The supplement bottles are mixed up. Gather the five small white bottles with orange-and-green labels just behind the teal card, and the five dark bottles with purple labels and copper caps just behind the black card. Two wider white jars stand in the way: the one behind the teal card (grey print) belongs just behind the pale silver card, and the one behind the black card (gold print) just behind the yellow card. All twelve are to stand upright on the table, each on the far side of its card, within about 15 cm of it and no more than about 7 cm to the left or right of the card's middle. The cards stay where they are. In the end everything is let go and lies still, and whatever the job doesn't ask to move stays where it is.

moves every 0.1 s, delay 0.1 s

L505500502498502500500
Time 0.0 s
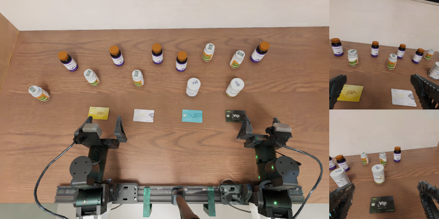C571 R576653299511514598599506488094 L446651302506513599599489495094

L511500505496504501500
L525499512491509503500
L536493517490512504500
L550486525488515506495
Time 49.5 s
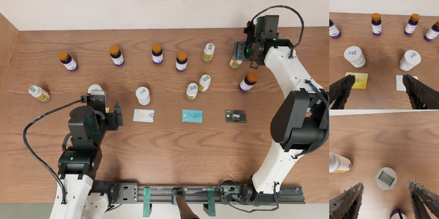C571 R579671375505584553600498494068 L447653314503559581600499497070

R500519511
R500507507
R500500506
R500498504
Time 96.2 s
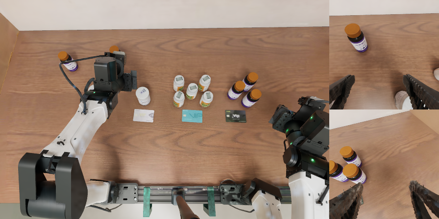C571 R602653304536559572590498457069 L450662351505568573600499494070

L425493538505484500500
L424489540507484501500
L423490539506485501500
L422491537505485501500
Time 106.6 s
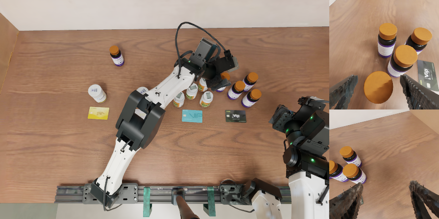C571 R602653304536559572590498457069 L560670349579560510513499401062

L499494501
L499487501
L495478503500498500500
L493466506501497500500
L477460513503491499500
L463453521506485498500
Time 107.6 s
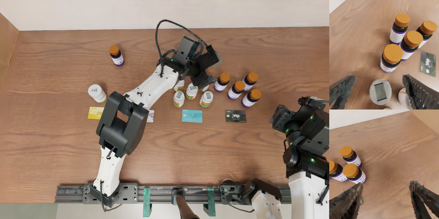C571 R602653304536559572590498457069 L536666354572564526536497407069

L414480533501465502500
L414479532501465502500
L413477533501464502500
L412477533502463502500
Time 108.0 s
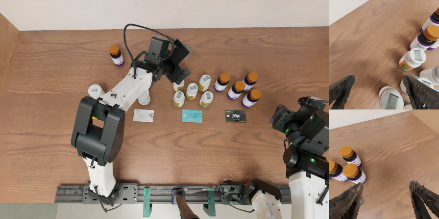C571 R602653304536559572590498457069 L509666361558568545564497423070

L412477532502463502500
L411479531502463502500
L410479530501462502500
L409480528501462502500
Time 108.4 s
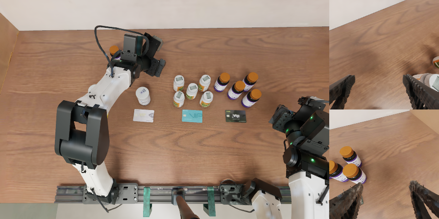C571 R602653304536559572590498457069 L482666370537571560587498450070

L412479526501463501500
L414476527502464501500
L425474526503468501500
L435475526503472501500
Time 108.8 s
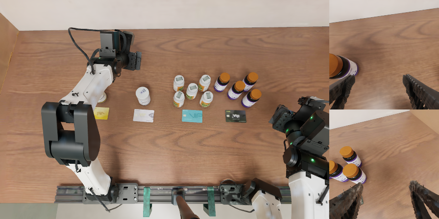C571 R602653304536559572590498457069 L456664375515573567598498481070

L452485519502479501500
L463491514501483501500
L476491510501488501500
L483487509502491501500
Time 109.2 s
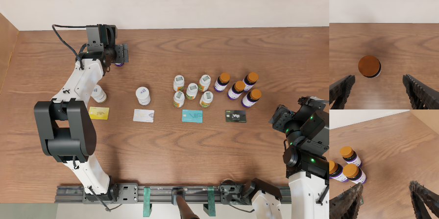C571 R602653304536559572590498457069 L446664378504574567600499495070

L487486508503493501500
L488486507503494501500
L488487506503494500500
L488487506503494500500
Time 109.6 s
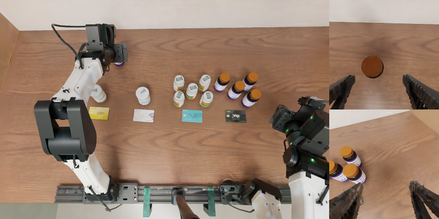C571 R602653304536559572590498457069 L445664378503574567600499497070

L490489505502495500500
L494492503502497501500
L497496502
hold
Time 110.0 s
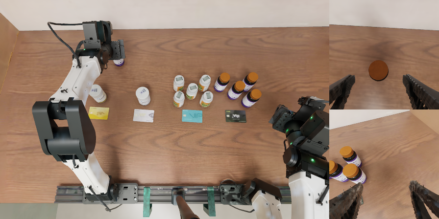C571 R602653304536559572590498457069 L442661380500573569600499501070

hold
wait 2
L500504503
L500510506
L500522512
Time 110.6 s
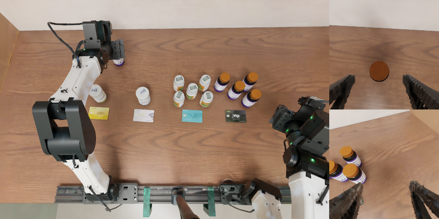C571 R602653304536559572590498457069 L442661381499571570600500501070

L499535515
L499533513
L500525510
L500509507
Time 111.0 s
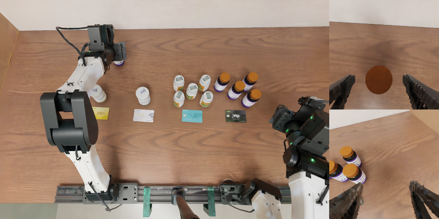C571 R602653304536559572590498457069 L442672384499573568600500502070

L501501506
L501499504
L500500503
L500501502
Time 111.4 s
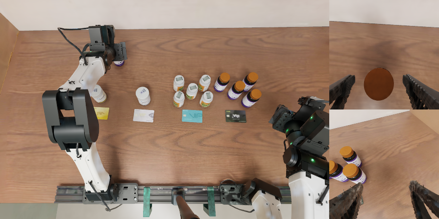C571 R602653304536559572590498457069 L442671385499572569600500502070

L501502502
L501502502
L500502501
hold
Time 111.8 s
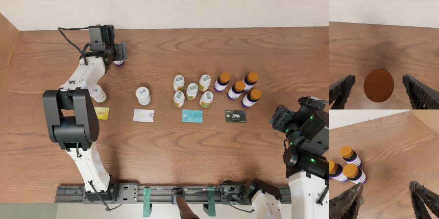C571 R602653304536559572590498457069 L442672385499572569600500502070

hold
hold
L501500500500501499460
L501500500500500500460
L500500500500500500460
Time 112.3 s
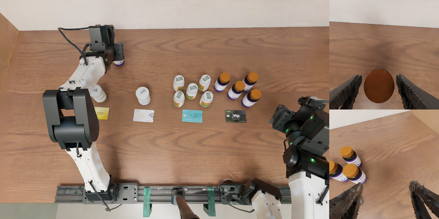C571 R602653304536559572590498457069 L441672386499572569600500502039

L500500500500500500462
L501500500500500500462
L500500500500500500462
L500494502
